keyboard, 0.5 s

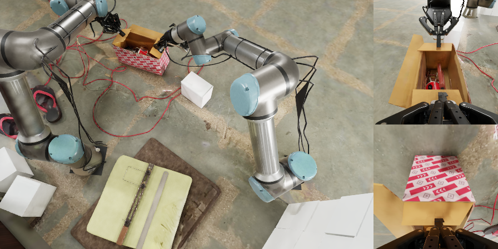R -147 927 808, -66 71 25, -36 0 -93, 1. L -323 913 874, 66 71 -26, -36 -1 -93, 0. Camera 1099, 1 93 38, 100 -1 0

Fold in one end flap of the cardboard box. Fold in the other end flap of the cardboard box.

R> f6 x1 L> d2 f11 s1 x1
